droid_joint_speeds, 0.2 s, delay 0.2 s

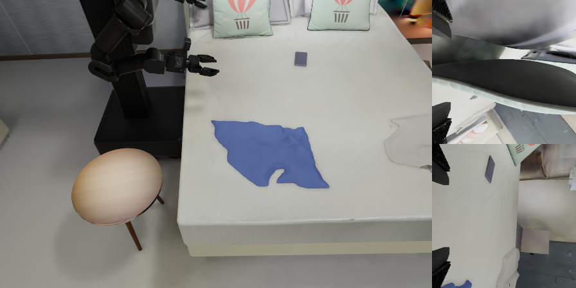R joints 45 -10 -7 -150 -10 24 5, 378 -230 227, 96 15 -24, 16 -99 3, 82. L joints 29 46 50 -65 61 42 -67, 294 630 163, 91 -35 -22, -7 -65 75, 82. Camera 400 -1508 1110, -3 65 -76, 100 0 -5

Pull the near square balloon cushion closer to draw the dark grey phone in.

[0.00, 0.00, 0.00, 0.00, 0.00, 0.00, 0.00, 0.00, 0.05, -0.47, 0.10, -0.87, 0.10, 0.01, 0.71, 0.09]
